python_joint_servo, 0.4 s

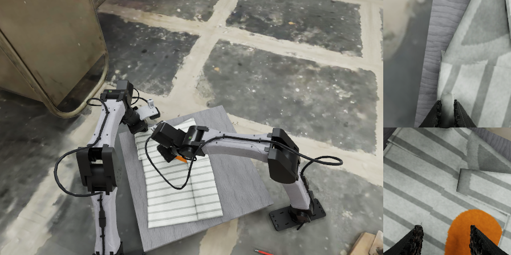R joints 56 120 101 -39 18 21, 341 77 125, 54 24 -81, 46 -88 5, 43. L joints -16 135 129 -74 18 60, 461 146 99, 5 -33 -94, -98 -21 2, 12. Camera -118 107 939, 53 -15 -83, -27 -96 0
right.servo_j([0.969, 2.095, 1.771, -0.681, 0.313, 0.374])
right.gripper.move(0.043)
left.servo_j([-0.284, 2.364, 2.244, -1.297, 0.306, 1.046])
left.gripper.move(0.012)

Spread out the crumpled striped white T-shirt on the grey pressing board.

right.servo_j([0.938, 2.159, 1.827, -0.574, 0.402, 0.448])
left.gripper.move(0.000)
